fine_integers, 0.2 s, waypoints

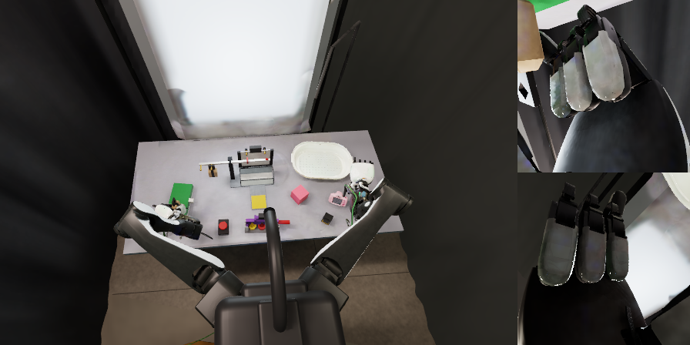R 426 -419 169, 55 18 -81, -81 36 -47, 94, tips 29 130 73, 31 13 84, 25 72 2, 41 69 -11, 56 66 -23. L 353 386 83, 92 -12 -38, 12 99 -2, 25, tips 29 -98 73, 31 -51 80, 11 -76 7, 25 -76 -5, 40 -76 -18. Camera -139 41 1219, 50 -3 -87, -5 -100 1
42614,-41945,16854,-14932,20560,-2544,9398,2925,12990,7291,3092,1256,8435,2499,7173,169,4067,6867,-1055,5611,6575,-2283,35330,38592,8279,1073,19576,-986,2510,2913,-9781,7255,3145,-5057,7975,1077,-7635,706,2527,-7639,-497,4049,-7608,-1777

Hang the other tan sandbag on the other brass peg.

42612,-41941,16867,-14930,20554,-2556,9400,2925,12991,7290,3092,1256,8435,2499,7173,168,4067,6867,-1054,5611,6575,-2283,35728,38937,11877,1110,19249,-872,0,2913,-9782,7255,3145,-5057,7975,1077,-7634,706,2527,-7639,-498,4050,-7608,-1776
